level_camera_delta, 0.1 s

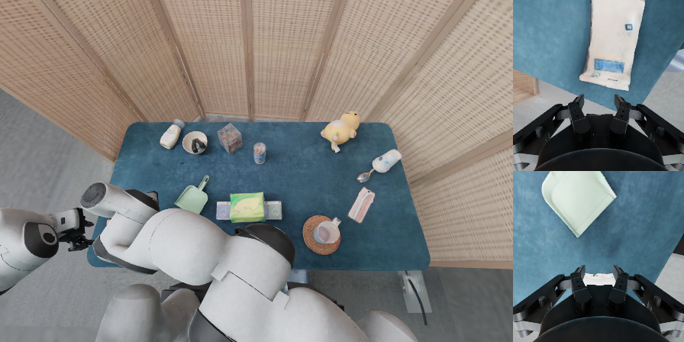R -426 801 135, -3 100 0, 27 1 -96, 58. L -672 811 74, -1 100 1, 40 1 -92, 62. Camera 869, -1 92 39, 100 1 0

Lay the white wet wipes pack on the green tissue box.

R487516504500503496500 L496502497499512499501
